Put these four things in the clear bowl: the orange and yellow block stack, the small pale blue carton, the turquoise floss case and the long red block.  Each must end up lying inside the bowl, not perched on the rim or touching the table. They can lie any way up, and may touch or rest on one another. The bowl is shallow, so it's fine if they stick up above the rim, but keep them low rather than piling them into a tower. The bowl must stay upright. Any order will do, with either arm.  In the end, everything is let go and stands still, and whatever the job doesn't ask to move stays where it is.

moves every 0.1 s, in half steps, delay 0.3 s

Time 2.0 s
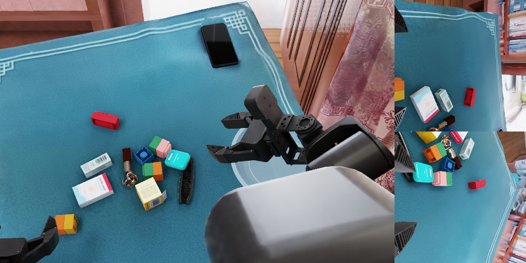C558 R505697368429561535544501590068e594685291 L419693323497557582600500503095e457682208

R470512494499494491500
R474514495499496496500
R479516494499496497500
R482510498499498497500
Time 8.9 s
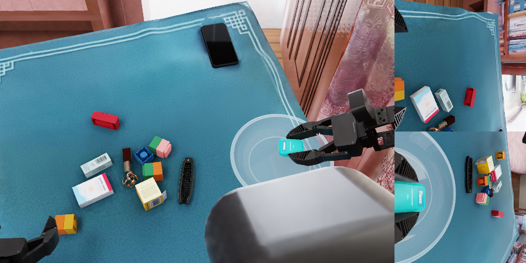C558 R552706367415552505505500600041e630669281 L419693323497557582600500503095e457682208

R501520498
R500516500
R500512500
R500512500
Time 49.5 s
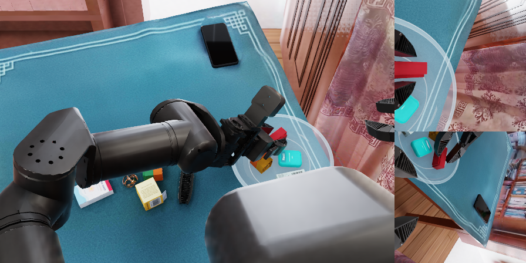C558 R593688378432551552561500579054e632668262 L546711379557568546563500422036e447631309

L492480493
L485458488
L481440489
L482434485e460482488
L483438483e460486486
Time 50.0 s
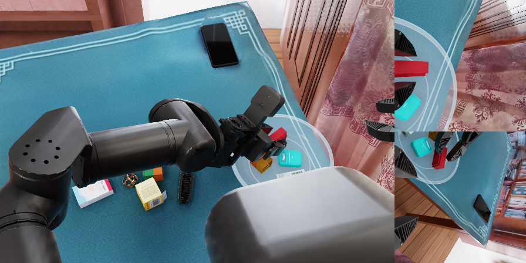C558 R593688378432551552561500579054e632668262 L544706378557568546563500422037e444629308

L485440484
L488454485
L490464492
L496482494
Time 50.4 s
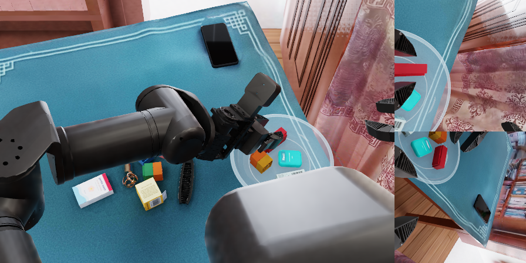C558 R593688378432551552561500579054e632668262 L540694375557568546563500422037e438624306

L498494499
hold
hold
hold
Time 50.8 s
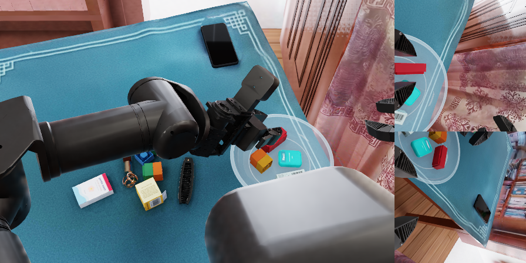C558 R593688378432551552561500579054e632668262 L539691374557568546563500422037e435622305

hold
hold
hold
hold
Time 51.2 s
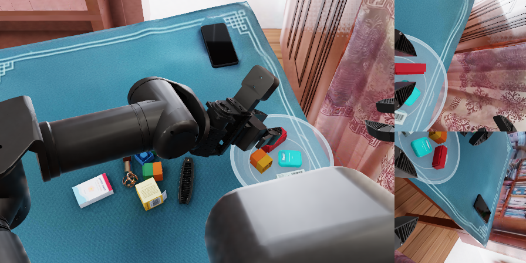C558 R593688378432551552561500579054e632668262 L539691374557568546563500422037e435622305

hold
hold
hold
hold
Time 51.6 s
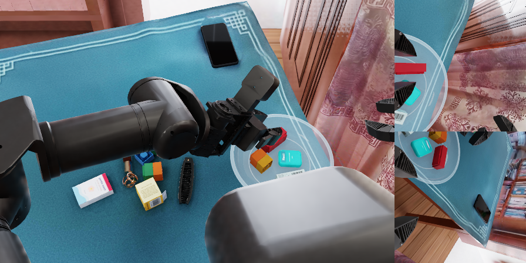C558 R593688378432551552561500579054e632668262 L539691374557568546563500422037e435622305

hold
hold
hold
hold
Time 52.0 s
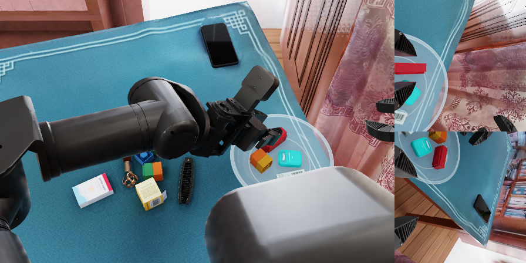C558 R593688378432551552561500579054e632668262 L539691374557568546563500422037e435622305

done
